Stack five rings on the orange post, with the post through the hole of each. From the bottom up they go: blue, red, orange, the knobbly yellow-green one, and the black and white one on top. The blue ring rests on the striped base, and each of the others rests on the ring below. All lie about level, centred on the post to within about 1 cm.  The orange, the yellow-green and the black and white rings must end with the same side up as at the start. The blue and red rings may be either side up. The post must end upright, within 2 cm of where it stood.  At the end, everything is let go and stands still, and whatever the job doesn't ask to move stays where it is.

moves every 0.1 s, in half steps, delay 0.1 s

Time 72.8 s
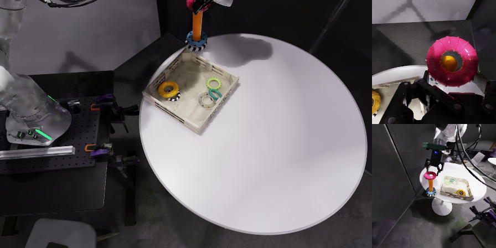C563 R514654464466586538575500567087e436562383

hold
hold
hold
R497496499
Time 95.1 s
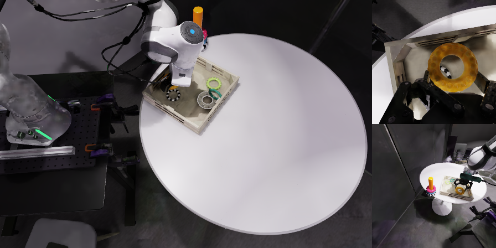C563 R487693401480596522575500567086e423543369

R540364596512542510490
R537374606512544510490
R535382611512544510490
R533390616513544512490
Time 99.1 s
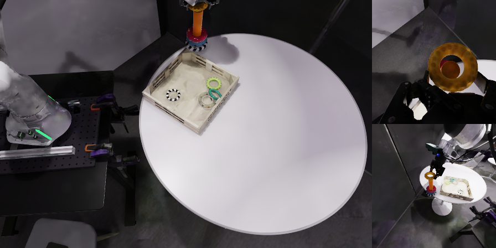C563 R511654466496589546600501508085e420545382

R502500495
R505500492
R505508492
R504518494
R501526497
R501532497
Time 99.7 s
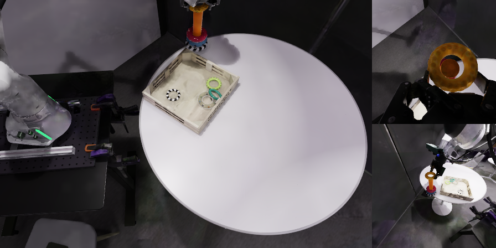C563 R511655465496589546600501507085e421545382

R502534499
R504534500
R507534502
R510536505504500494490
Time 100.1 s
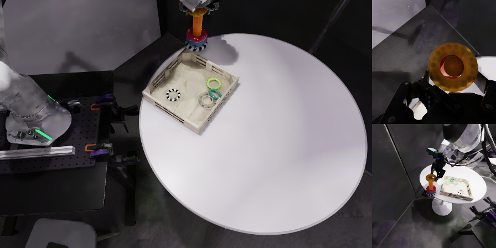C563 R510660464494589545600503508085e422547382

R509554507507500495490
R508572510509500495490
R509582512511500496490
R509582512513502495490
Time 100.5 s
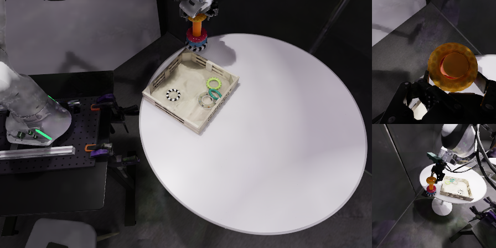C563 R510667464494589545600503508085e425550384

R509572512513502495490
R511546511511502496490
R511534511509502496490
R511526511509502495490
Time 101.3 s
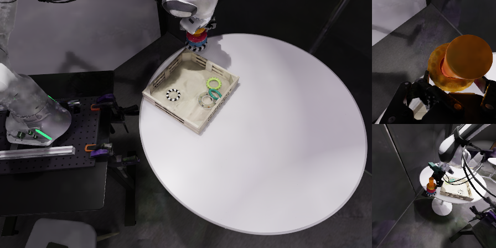C563 R510682464493588547600503509085e431557385

R510522509509502496490
R507522508509502496490
R509516507509504495490
R509510507507504495490
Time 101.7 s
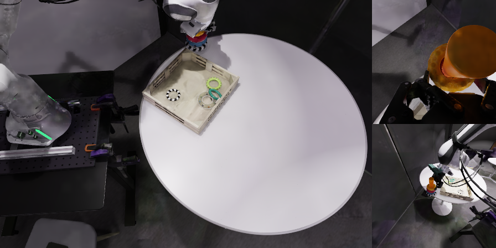C563 R510685464493587548600503509085e432559385

R507504508507504495490
R507500508507502495490
R507500508507502495490
R507500506507502495490
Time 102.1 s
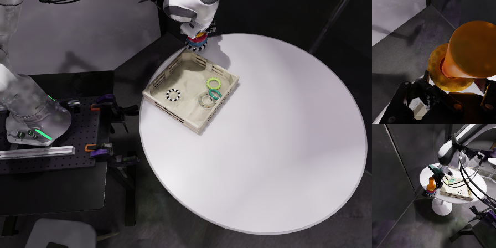C563 R510685464493587549600503509085e433559385

R506502504505502496490
hold
hold
hold
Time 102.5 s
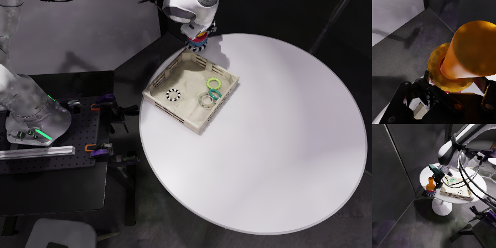C563 R511686465495586551600501508085e433560385

hold
R497502497
R497502497
R497502497
R497500497
R497500497
R497500497
R497500497
R497500497
R497500497
R497500497
R497500499
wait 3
R497500499500500500514
hold
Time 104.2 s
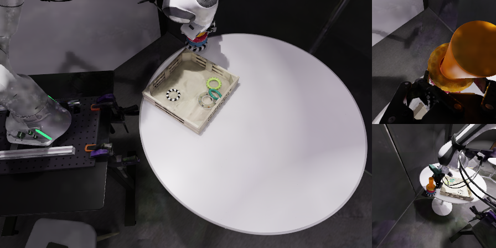C563 R511686465495586551600501508085e433560385

hold
hold
R503494503
R504492505
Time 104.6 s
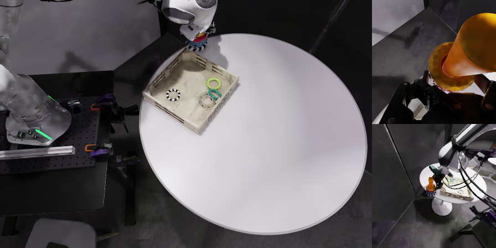C563 R510686465495586551600501508088e433560385

R504492505
R504492505
R503494503
R503496503
R503506501
R503516501
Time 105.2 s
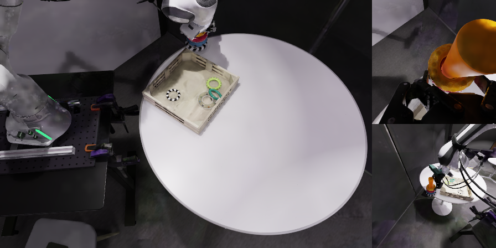C563 R510686465496586551600500508088e433559385

R502520499
R502522499
R504522492
R504520488
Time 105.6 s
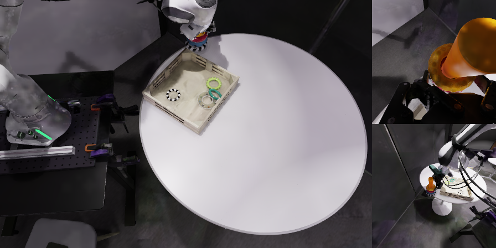C563 R510686465495586551600500508088e433559385

R505512474
R506504464
R512498440496514501500
R515490420493526503500
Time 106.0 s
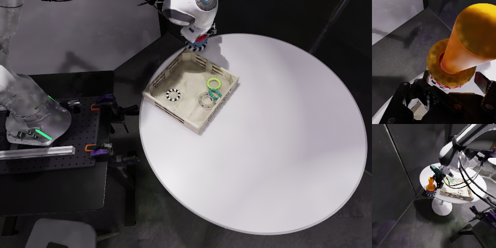C563 R512687462496586551600500507088e433559384

R506490431493524503500
R508490424493528505500
R510494417493530505500
R514498407491532505500
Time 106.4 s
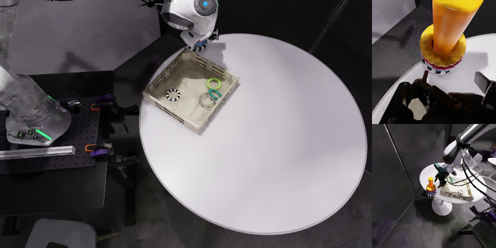C563 R515686453502587550600500496088e432556381

R518504399489534506490
R522506398489536506490
R521508402491536505492
R522510404491536505500
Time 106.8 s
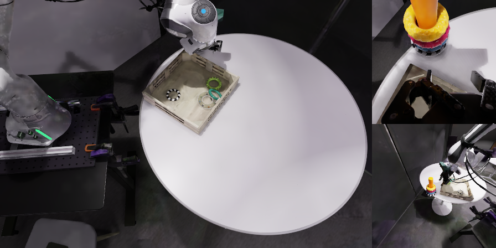C563 R519687439508589545598501480077e432554379

R522512404491536505500
R523514406491536505500
R522518411493536505500
R519518420493532505500
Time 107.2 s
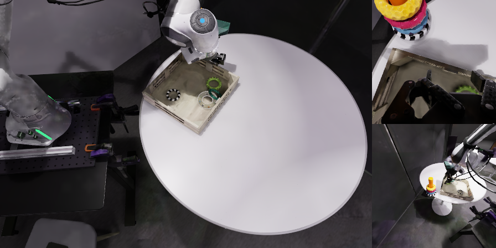C563 R523689425514591540593501464078e432553377

R516518430495530504500
R515518443495526504500
R512516457497520503500
R511518466497516503500
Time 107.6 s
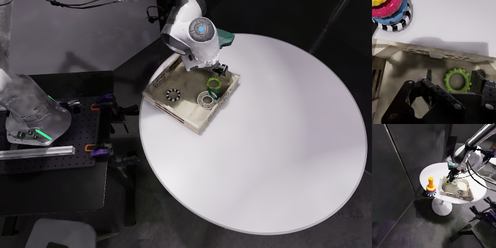C563 R526691414518592536588501452078e432553376

R509522473497514503500
R511524477496514501500
R509526479496514501500
R508526482496512501500
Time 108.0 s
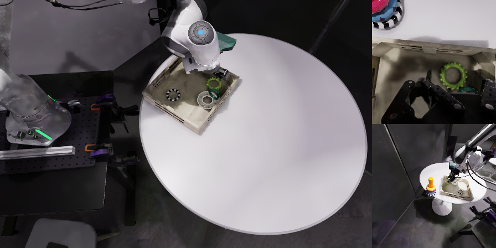C563 R527692410520592534585501447078e433554376

R508526482497512503500
R510524481497512503500
R510520486497510503500
R510516492498506501500
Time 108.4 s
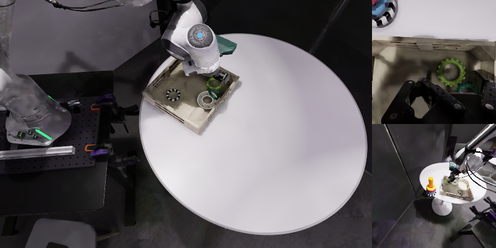C563 R527694408521592532583501444078e433555376

R509514496
R508512499
R507512502
R507512502
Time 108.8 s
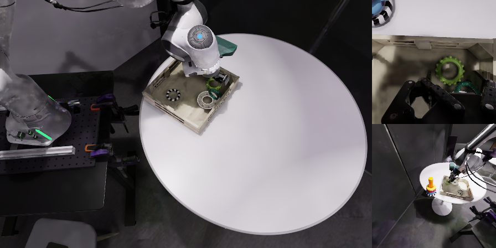C563 R528694407521593531582501443078e434555376

R507510502
R508508504
R508504504
R508502504
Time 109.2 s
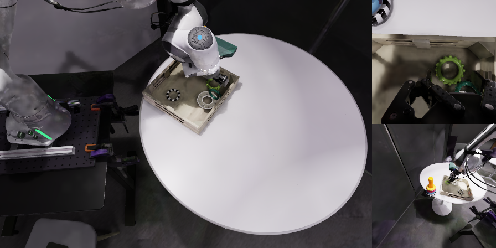C563 R528696407521593531582501442078e434556376

R505500502
hold
hold
hold
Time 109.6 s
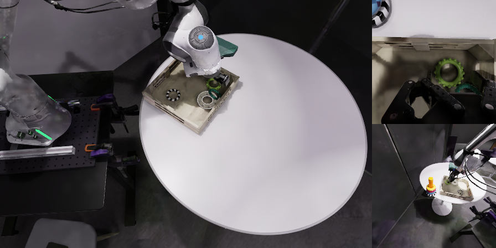C563 R529696408521593531581501442078e435557376

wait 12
R497506499501508502500
R499512496501516502500
R499520496498516501500
R499528498498510501500
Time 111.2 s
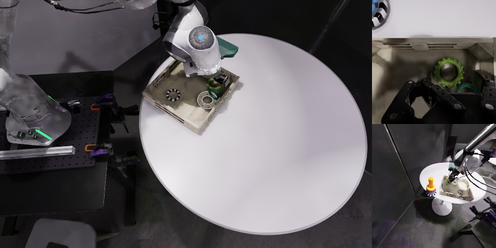C563 R529696407522593530579501439078e435557377

R500524500499506498500
R502522499
R506520500
R508520504
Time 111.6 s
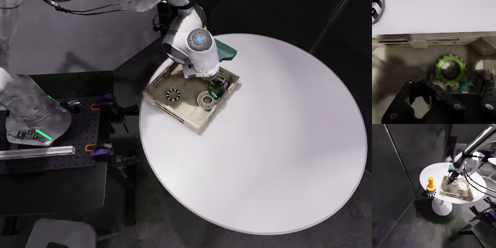C563 R528700406521593528578501437078e436558378

R508514505
R509516507
R511516507
R513516506
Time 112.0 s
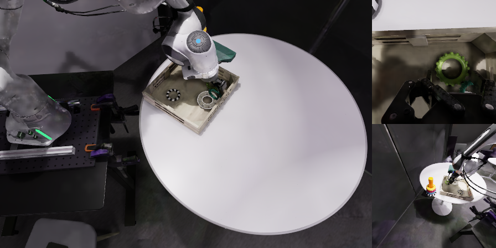C563 R527702406521594528578501437078e436560378

R513512506
R513508506
R513504506
R512502504
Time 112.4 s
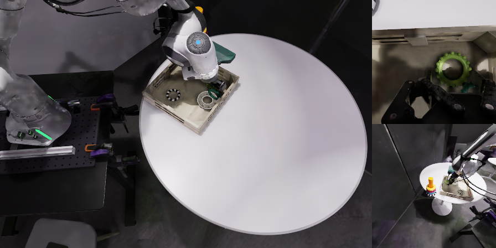C563 R527703406522594527577501436078e437561378

R510500503
R507500502
hold
hold
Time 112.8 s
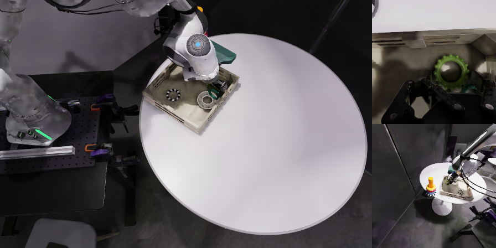C563 R529703407523593529577501436078e438561377

hold
hold
hold
hold
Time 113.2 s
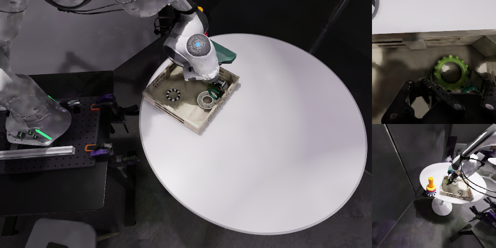C563 R529703407523593529577501436078e438562377

hold
R497500499498500501470
R497500499498500501470
R497500499498500501473
R497502499498500501481
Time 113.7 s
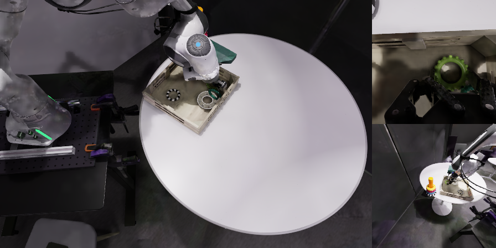C563 R529703407523593529577501436067e438562377

R497502499498500501482
R497502499498500501482
hold
hold
hold
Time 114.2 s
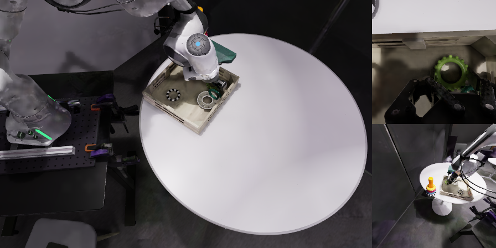C563 R529703407524593529577500437067e438562378

hold
R493480503501486502490
R488458509501472502490
R479422525501456502490
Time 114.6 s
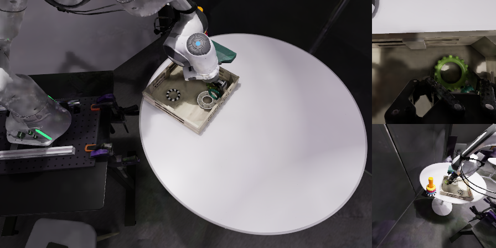C563 R529703407523593529578500438067e437561378

R470386541503448501490
R459358556503444501490
R448346566503442503490
R437350572501442504490
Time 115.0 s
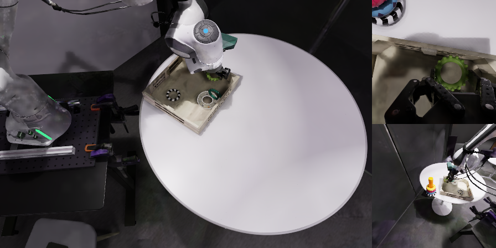C563 R528691414516593533590499457067e433555377

R436356575501442504490
R438368579501442502490
R441376582501442502490
R448384590501442502490
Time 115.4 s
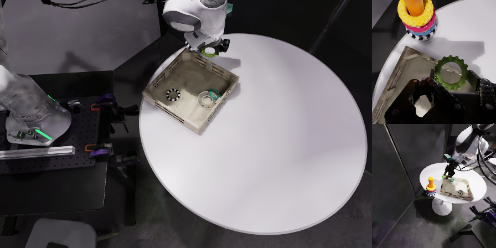C563 R522672427506593537598500483067e424546376

R456390600500442500490
R466408598500448500490
R475426593500452500490
R479440587501456502490
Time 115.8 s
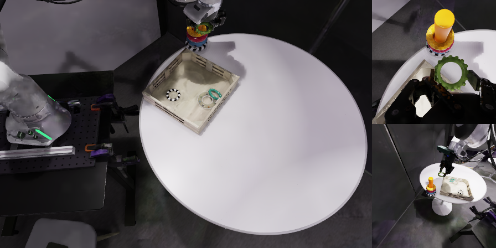C563 R515657443497593537600500508067e419543377

R489460557501468502490
R496474557501468502490
R498486556501468502490
R499492560501466502490
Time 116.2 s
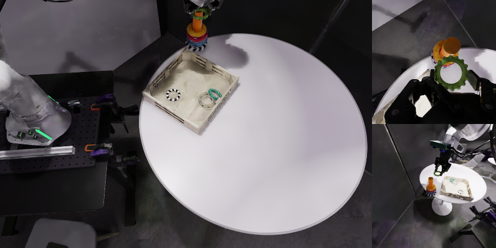C563 R512651453491593536597500522067e419543380

R501492559501470502490
R503492544501476502490
R504498535501480502490
R503502526501480502490
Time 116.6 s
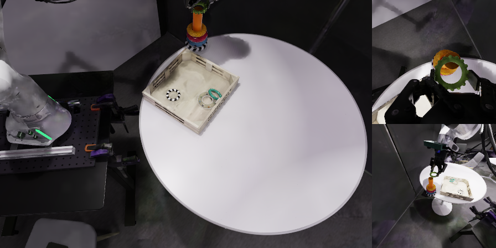C563 R511651461487593534594501533067e422547383

R502504523501482502490
R501502521501482502490
R501502521503484501490
R501500521503484501490
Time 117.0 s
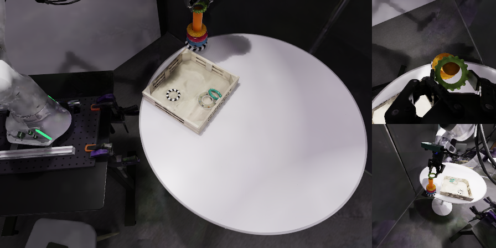C563 R511653464485593534593501538067e424549384

R501500519501484502490
R500498517501486502490
R500496513501488502490
R503492507501490502490
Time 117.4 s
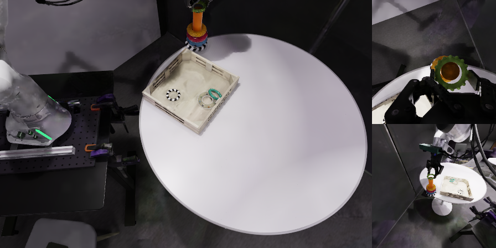C563 R511654467484593533591501541067e425551386

R503490503501490502490
R503490501503492501490
R502490499502492499490
R500490500503492501490
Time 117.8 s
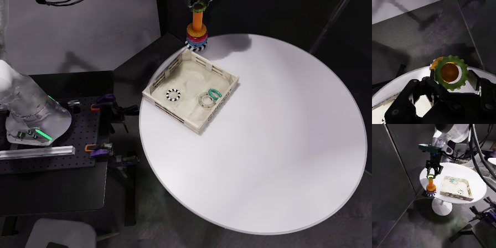C563 R511654467484593533591501542067e425552386

R500490500501494502490
R502492499
R504496499
hold
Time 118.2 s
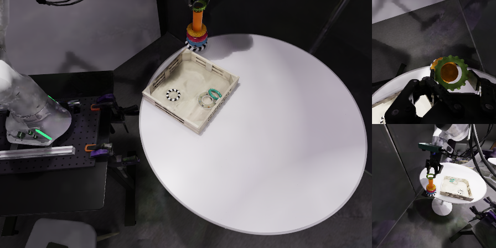C563 R511653467482593533589501545067e426552386

hold
hold
hold
hold
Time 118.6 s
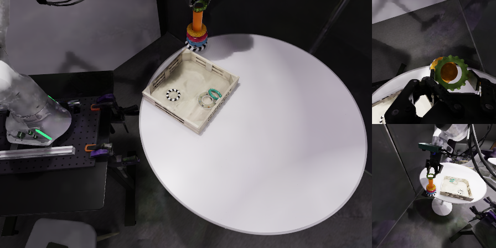C563 R511653467482593533589501545067e426552386

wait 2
R497508499
R497518499
R497528499
R497534499
R498542501504500499490
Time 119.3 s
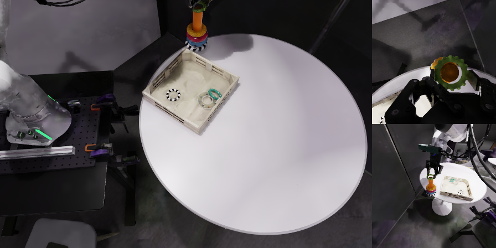C563 R511655467481593532589502545067e427553386

R501548502506500500490
R501562504513502501490
R502570506516502503490
R502570506518504504490
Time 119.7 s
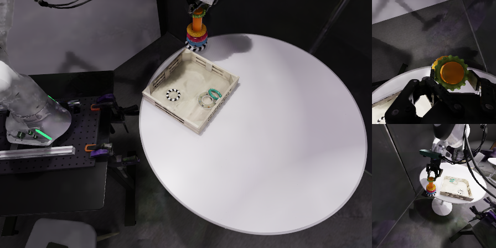C563 R510662467479592533588503547067e429556386

R502552506516504503490
R501542508515504501490
R501532508513504500490
R501528508513506500490
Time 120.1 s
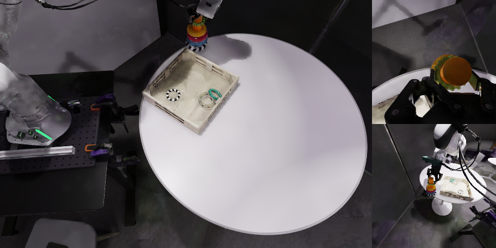C563 R510670466476590538588503547067e433559386

R501526508511506500490
R500526506511506500490
R500524506511506500490
R502524506511506500490
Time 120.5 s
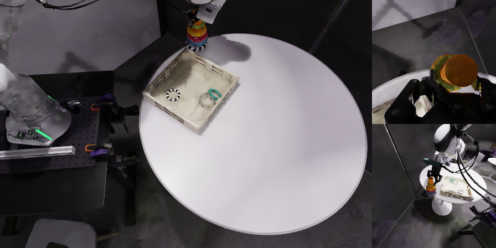C563 R510674467475588541588503547067e434561385

R502524506511506500490
R502520506508504499490
R503514507507504497490
R503508507506506498490
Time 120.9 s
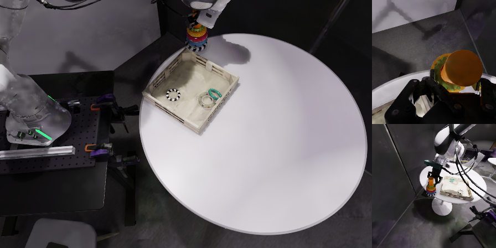C563 R510677467474587543588503547067e436563385

R504504509506506498490
R505502507506506498490
R505502507506506498490
R501504504506504498490
